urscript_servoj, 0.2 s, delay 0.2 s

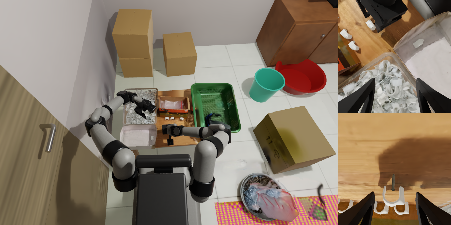R joints -43 27 -85 -87 -85 -3 -49, 430 -29 23, 49 2 -87, -4 100 0, 52. L joints -63 34 -73 -67 7 -21 -71, 458 112 178, -25 -35 -90, -81 59 0, 52. Camera -177 -12 1292, 50 -1 -86, -2 -100 0
servoj([-0.7545, 0.4735, -1.4861, -1.5187, -1.4784, -0.0579, -0.8600]) # right
rq_move(109) # right
servoj([-1.1048, 0.6019, -1.2665, -1.1647, 0.1230, -0.3625, -1.2369]) # left
rq_move(109) # left

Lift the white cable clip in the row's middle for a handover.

servoj([-0.8133, 0.5882, -1.4713, -1.6521, -1.4001, 0.0274, -0.9581]) # right
rq_move(107) # right
